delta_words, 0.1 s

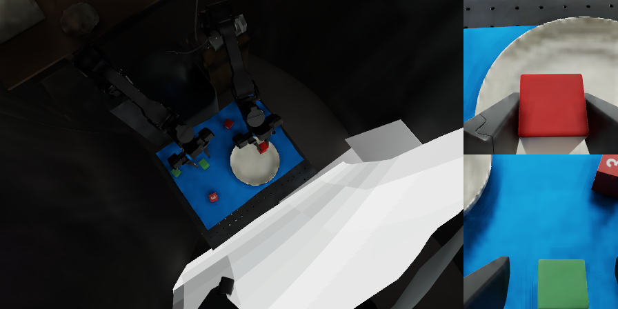R -111 959 151, 49 68 -55, -74 -1 -67, 53. L 120 950 207, 39 67 -63, -85 -1 -53, 25. Camera 1046, 0 98 18, 100 0 0

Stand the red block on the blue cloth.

R right 1 up 2 away 1 tipaway 0 close 1 L left 7 down 1 away 9 cw 3 close 10
